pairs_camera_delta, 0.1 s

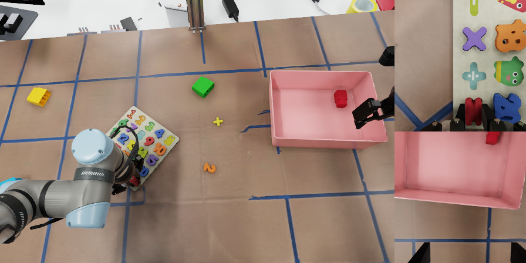R 414 -16 589, 6 41 91, 100 -6 -4, 87. L -202 156 810, 6 40 91, 60 -75 29, 22. Camera 808, -6 -41 -91

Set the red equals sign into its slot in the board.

R: position x=+0 y=+0 z=+0 grip=+1 | L: position x=+0 y=-3 z=-7 rotation rx=+0.0 ry=+0.0 rz=+0.1 grip=+12
